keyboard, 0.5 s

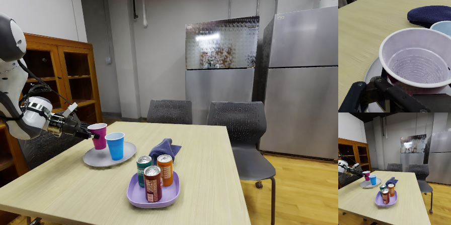R -371 313 795, 86 42 28, 31 0 -95, 80. Camera 427, -1 26 97, 100 4 0

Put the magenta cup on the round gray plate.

> a2 f38 w2
